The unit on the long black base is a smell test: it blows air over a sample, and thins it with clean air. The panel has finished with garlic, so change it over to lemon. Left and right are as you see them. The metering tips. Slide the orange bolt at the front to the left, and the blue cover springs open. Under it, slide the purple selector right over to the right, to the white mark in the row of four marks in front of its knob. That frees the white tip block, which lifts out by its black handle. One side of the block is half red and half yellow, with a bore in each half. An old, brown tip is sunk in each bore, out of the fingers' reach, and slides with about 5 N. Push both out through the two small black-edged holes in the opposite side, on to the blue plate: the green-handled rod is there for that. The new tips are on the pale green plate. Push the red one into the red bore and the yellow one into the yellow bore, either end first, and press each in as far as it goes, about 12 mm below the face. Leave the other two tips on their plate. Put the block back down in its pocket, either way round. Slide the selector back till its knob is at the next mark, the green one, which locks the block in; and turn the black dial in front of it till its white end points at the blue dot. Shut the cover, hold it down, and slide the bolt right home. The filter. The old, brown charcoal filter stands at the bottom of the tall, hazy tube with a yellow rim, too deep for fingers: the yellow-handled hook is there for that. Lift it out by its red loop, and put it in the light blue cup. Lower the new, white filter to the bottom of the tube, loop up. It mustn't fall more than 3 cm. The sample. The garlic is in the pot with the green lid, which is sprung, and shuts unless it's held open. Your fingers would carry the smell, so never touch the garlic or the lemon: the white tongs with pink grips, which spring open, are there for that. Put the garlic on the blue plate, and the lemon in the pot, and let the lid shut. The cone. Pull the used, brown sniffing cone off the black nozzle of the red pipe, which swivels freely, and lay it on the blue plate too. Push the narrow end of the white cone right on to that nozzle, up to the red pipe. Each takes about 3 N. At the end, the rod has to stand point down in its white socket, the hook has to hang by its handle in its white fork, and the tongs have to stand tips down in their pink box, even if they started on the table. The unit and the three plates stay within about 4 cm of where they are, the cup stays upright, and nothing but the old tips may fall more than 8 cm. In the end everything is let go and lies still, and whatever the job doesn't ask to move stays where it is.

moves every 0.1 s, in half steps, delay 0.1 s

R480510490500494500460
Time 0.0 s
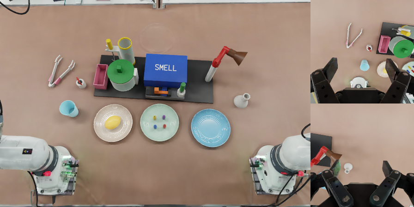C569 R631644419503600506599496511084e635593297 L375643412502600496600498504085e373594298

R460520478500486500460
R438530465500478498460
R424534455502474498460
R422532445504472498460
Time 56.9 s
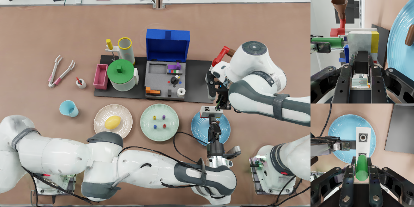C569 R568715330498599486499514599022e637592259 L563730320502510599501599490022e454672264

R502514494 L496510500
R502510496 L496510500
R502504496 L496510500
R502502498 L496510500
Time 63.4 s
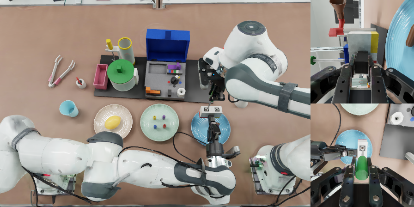C569 R555696333495599486497514599022e637592260 L562731320503510599500599490022e454672264

R504500506502502494490
R504498506502502494490
R506498506
R506498506
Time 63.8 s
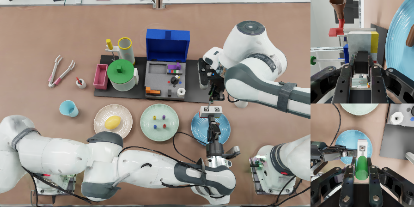C569 R555696333495599486498514599022e637592260 L562732320502510599500599490022e454672264

R506498506
R506498506
R506498506
R504498504
hold
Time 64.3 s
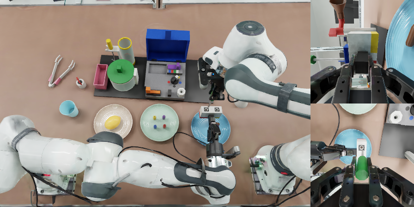C569 R555696334497599487498513599022e637592260 L562732320502510599500599490022e454672264

hold
hold
hold
hold
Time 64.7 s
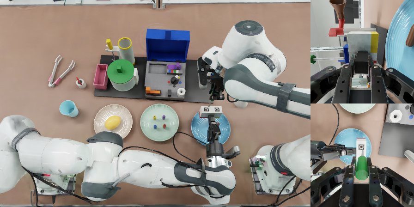C569 R556696334498599487499513599022e637592260 L562732320502510599500599490022e454672264

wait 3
R500504500500500506490
R500508496502500510490
R500512494502502514490
R500516492502502518490
R500514490502502518490
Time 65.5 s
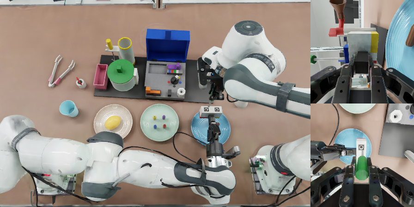C569 R555697334496599487500513599022e636592260 L562732320502510599500599490022e454672264

R502510490502500516490
R502502490504498514490
R500498490504496514490
R500496488504496512490
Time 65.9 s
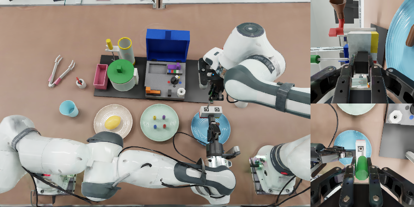C569 R555699334495599487500513599022e637592260 L562732320502510599500599490022e454672264

R500496488502498512490
R502496488502498512490
R502496488502498512490
R502496488502498512490
R502498488502498512490
R502498488502498512490
R504496488504498510490
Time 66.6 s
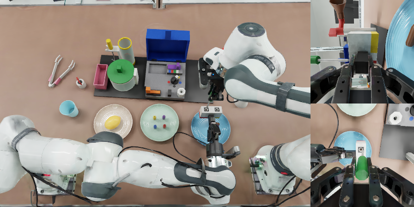C569 R555699334493599486500514599022e637592260 L562732320502510599500599490022e454672264

R502496490504498508490
R502494490504498508490
R502496490504498508490
R502496490504498508490
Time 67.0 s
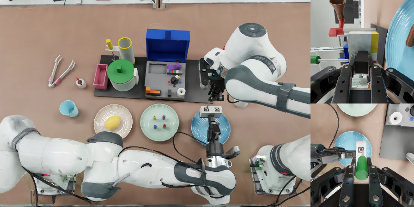C569 R555699334492599486500514599022e637592260 L562732320502510599500599490022e454672264

R502496490504498508490
R502496492504498508490
R502496492504498508490
R504496492504498506490
R504496492502498506490
R502496494
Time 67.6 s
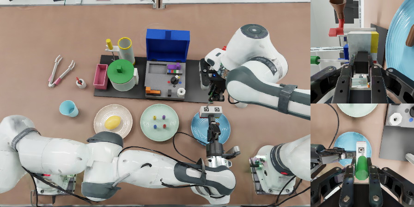C569 R555699333492599487499513599022e638592259 L562732320502510599500599490022e454672264

R502498496
R502498496
R502498494
R500498494
R500498494
R500502494
R500506492
R500514492
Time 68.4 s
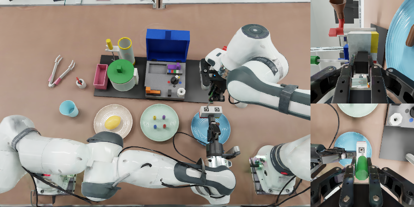C569 R555699333491599487499513599022e638592259 L562732320502510599500599490022e454672264

R500518492
R500526490
R500532490
R498544488
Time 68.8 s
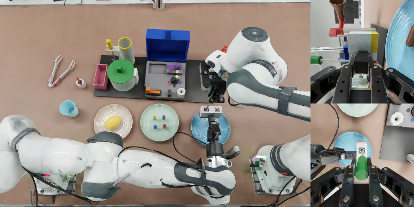C569 R556702332490599487499513599022e638592259 L562732319502511599500599489022e454672264

R498552488
R498546492 L502496500
R498548492 L502494500
R498548492 L502492500
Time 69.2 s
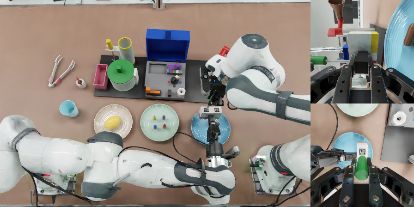C569 R556706331489599488499512599022e638592259 L562732319503511599500599489022e454672264

R496550492 L500492500
R496546494 L500492500
R494542494 L500492500
R494540494 L500492500
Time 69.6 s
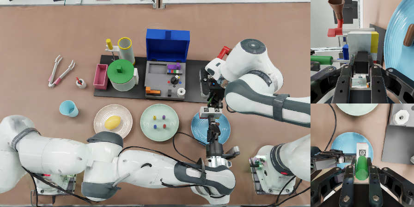C569 R556710331489599489499511599022e638592260 L563732319503511599500599489022e454672264

R494540494 L500492502
R494540492 L500492500
R494542492 L500492500
R494536492 L500492500
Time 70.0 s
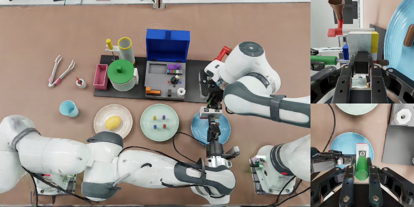C569 R556713330490599489499511599022e637592261 L563732319503511599500599489022e454672264

R494528494 L498494500
R494520496
R494516496
R494512498
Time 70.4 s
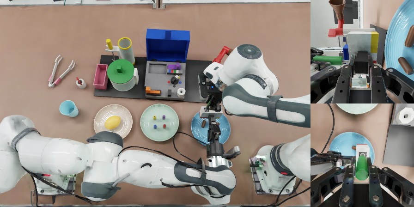C569 R556715330490599488499512599022e636591262 L563732319503511599500599489022e454671264

R494508498
R496504498
hold
hold
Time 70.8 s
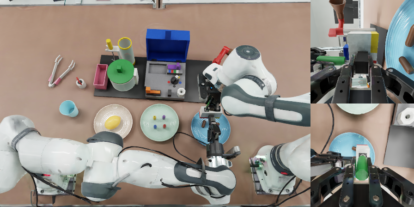C569 R556716330489599488498512599022e635591263 L562731319502511599500599489022e454671264

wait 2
R498468504
R498440510
R500436510
R504414514 L504502500
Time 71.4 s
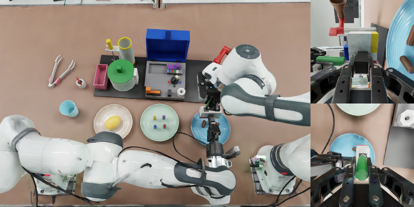C569 R554713330489598486498513599022e636591263 L562731319501510599500599490022e454671263

R510396518 L506504500
R512398520 L508506500
R514388522 L508506500
R516386524506502496490 L508506500
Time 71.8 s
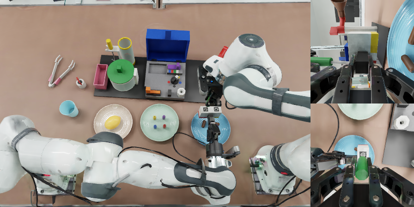C569 R553702332488598485497515599022e638592260 L561731319501510600500600490022e454671263

R518410520506502496490 L508506500
R520436516506502494490 L508506500
R510470528508504492490 L508506500
R496490540508506492490 L508506500
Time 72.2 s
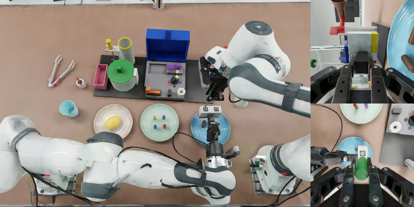C569 R552695333486598486496513599022e639592259 L561731319501510600500600490022e454671263

R478500556510510492490 L508506500
R457508570512512492490 L508506500
R445516578512512492490 L484500500498506510490
R439520581510512492490 L460494502500506520490
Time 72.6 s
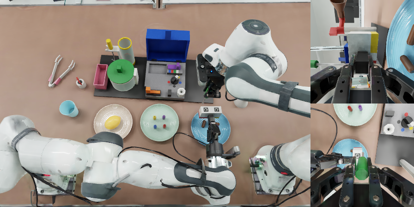C569 R547695338486599491498509600022e636591263 L562731319502510599500599490022e454669263

R437520583510512492490 L432484501500508530490
R435518585510512492490 L412472501498510538490
R435518583510512492490 L400464503496510540490
R433518581510512494490 L392460501496510542490
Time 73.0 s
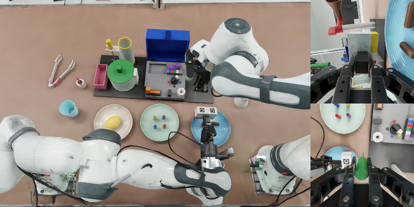C569 R538699347488599496501504600022e629591273 L554731319504509599484598491022e453658264

R439530575510510494490 L388462501494510542490
R447542572510510496490 L384468497494510544490
R464552556506508496490 L384472495492510544490
R478558544506508496490 L384474493492508542490
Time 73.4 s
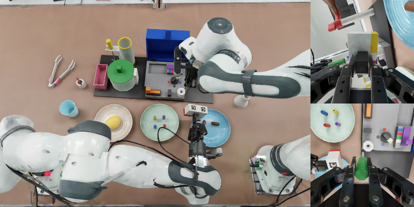C569 R529707355488599499504501600022e622592284 L538727320506511599461592493022e447639266

R490538534504506496490 L386474493492508542490
R496516528504506496490 L388474491492508542490
R500496524504506496490 L388476491492508540490
R502486522506506496490 L386476491494506540490
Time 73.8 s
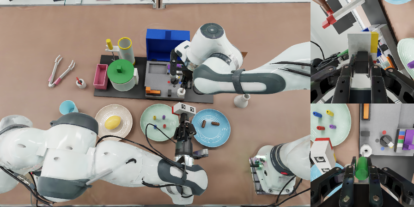C569 R528712356488599499504502600022e619594289 L524725320509513599443582494022e441627268

R504486522506506496490 L386478491494506540490
R504488520506506496490 L386478491494504540490
R506488520506506496490 L386480491492504540490
R506488520506506496490 L386480491492504538490
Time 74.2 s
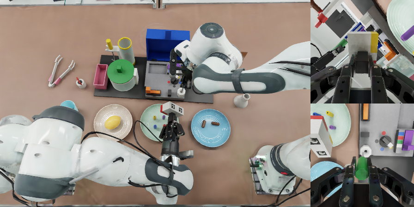C569 R528712356488599499504502600022e619594289 L512724319510514599429570497022e435619269

R506488520506506496490 L388482489494504538490
R506488520506506496490 L388482489494504538490
R506488520506506496490 L388482489494504538490
R504490518504504496490 L388484489494504536490
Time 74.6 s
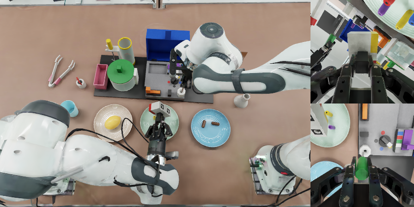C569 R528712357488599500505500600022e619594289 L497723319510516598416555500022e428612269

R504492512 L388482491496504536490
R502496504 L390482491496504536490
L390482491496502536490
L392482491496502536490
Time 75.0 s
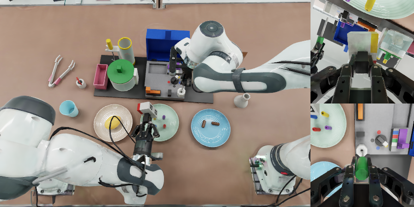C569 R528711359489599502506499600022e619594290 L483724319511518598407538503022e421606269

R504500498 L392482491496502536490
R504500500 L396480491498504534490
R504500500 L422480491498502524490
R504500498 L430478491498502522490
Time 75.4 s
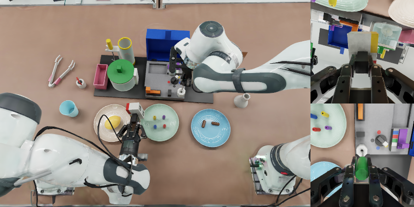C569 R528711359489599502506499600022e619594290 L468724319511520597402519507022e415602269

R504500498 L438480491496500520490
R504500498 L442480493496498518490
R504500498 L450480494496498514490
R504500498 L456478494498498512490
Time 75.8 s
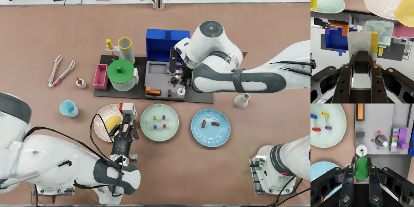C569 R528711359489599502506499600022e619594290 L462724318511521597401511509022e411600269

L462478494498498510490
L466480492498498508490
L468480492498496508490
L470480492498496508490
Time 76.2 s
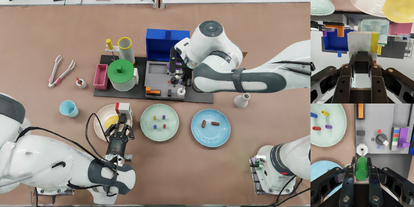C569 R529711359490599501507499600022e619594290 L458724318511522597401505510022e409599269

L470480494498496508490
L474480494498496506490
L478480494
L484480494
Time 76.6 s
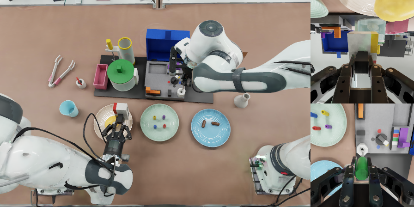C569 R529711359490599501507499600022e619594290 L455724318510522597401501510022e408598269

L488480492
L492480492
L492480492
L492480494
L492480494
L492480494
R498508500502500504490 L492480494
R496516500502500506490 L492480494
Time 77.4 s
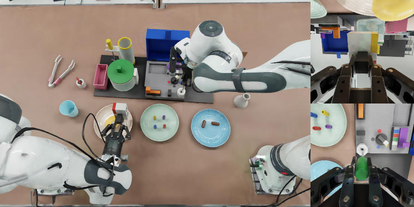C569 R529711359490599501507499600022e619594290 L454724318509522597400501509022e407598268

R496524500502500508490 L494480494
R496532500502500508490 L496484496
R498538498502500508490 L496492498
R500538498500500506490 L496498500
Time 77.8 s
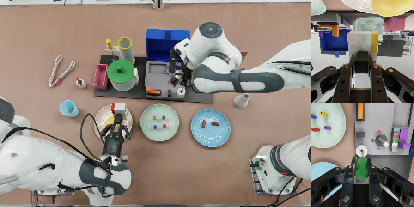C569 R528714359488599502507499600022e619594291 L454721317509523597400502508022e404597268

R500544498 L496504500
R500550498 L498504500
R500540498 L498504500
R502540500 L498504498
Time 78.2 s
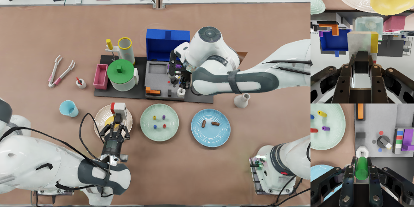C569 R528719359488599500507501600022e617595294 L454721318509523597400502508022e404596268

R504536500 L500504498
R504534500 L500504498
R504528500 L500504498
R506524500 L500504498
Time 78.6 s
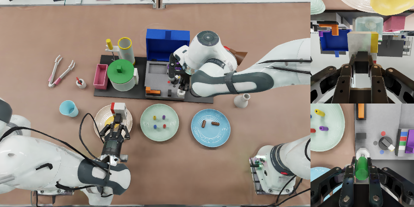C569 R527724358487599500506501600022e616596297 L454721318509523597400502508022e404596268

R506522500 L500504498
R506524500 L498504498
R506524502 L500504500
R506526500
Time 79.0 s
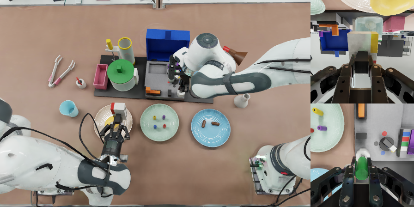C569 R527727358487599500506501600022e615597298 L454721317509523597400502508022e404596268

R506520502
R506514502
R506508502
R506504502
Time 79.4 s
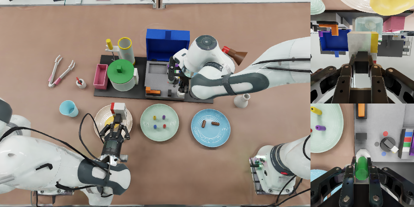C569 R527729358487599500506501600022e615597300 L453721318508523597400502508022e404596268

R506504502
R506502502
R504500500
R504498500
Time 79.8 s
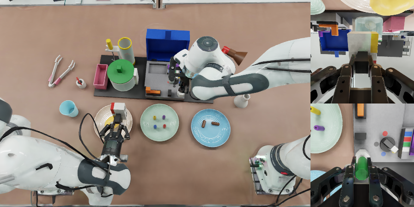C569 R528729359486599501507500600022e615597300 L453721318508523597400502508022e404596268

R504498498502500500521 L500504500500504512490
R504498498502500500521 L500506500500506526490
R488472496502498500521 L500506500500508536490
R474446492502494500513 L500504500500510540490
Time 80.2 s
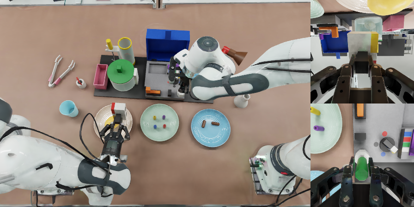C569 R527729359486599501507500600042e614597299 L453722317508524597401489511022e404596269

R470438490502494498500 L500502500502508534490
R460438472502482496493 L500500500502508536490
R454446456502470492493 L500500500502510540490
R453468442502458490494 L500502498502510546490
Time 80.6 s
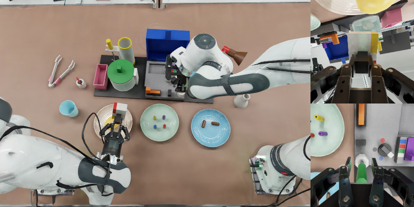C569 R521723358486599502501498600036e614597298 L453723318508525597405473515022e404596269

R453488436502450490500 L500502498500510548490
R453504436500446490500 L500502498500510550490
R453516440500444490500 L502502498500510550490
R449522442498444490500 L502500500502510550490
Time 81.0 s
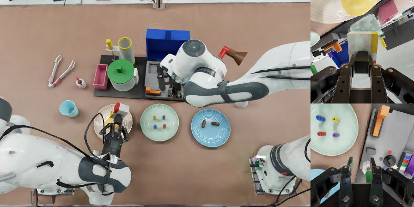C569 R515722348489599502478495597035e612598297 L453724318507526596416449520022e404596269

R444526444498442490500 L504498498502510550490
R442528443498442490500 L504498498502510550490
R442526443498442488500 L506500498500508548490
R443526441498444488500 L506500498500508548490
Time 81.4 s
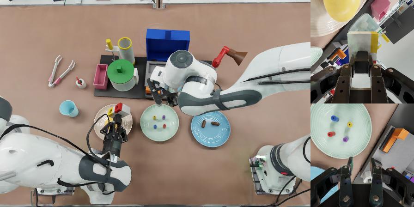C569 R507726339493600502450495587035e607600300 L452724318505527596436427524022e404596269

R441524441496444488500 L508500498500508550490
R442532443496444490500 L508500496502510550490
R444538446498446490500 L508502496502510548490
R458532462498460492500 L508502496500506534490
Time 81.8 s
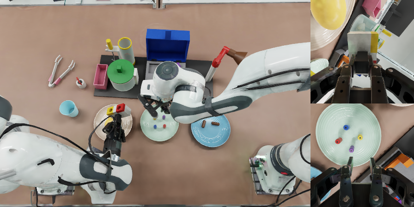C569 R499731330496600502431496572035e602604303 L453724318504528596458413527022e404596270

R468538472496470492500 L506502496500504532490
R478540482496476492500 L506502498502504530490
R482540486496478492500 L508502498502504528490
R486536488498482494500 L508504498502502522490
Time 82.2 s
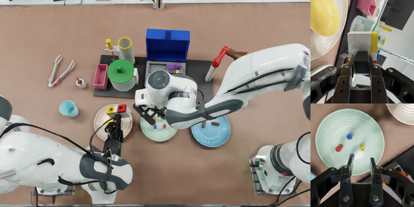C569 R497736328498600501425497566035e598607306 L452724318503528596471409528022e404596270

R488532492498486494500 L506504498502502520490
R490528496498488496500 L506504498502502520490
R490524498498490496500 L506504498502502520490
R490522500498492498500 L506504496502500518490
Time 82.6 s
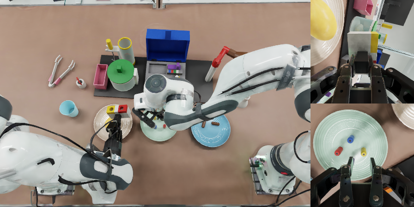C569 R496740326499600501422499563035e596610308 L452724318502529596480406528022e404596270

R490522500498492498500 L506504496502500516490
R490522500498492498500 L508504498502500516490
R490518500500492498500 L508504498502500514490
R490514500500494500500 L508506498502502520490
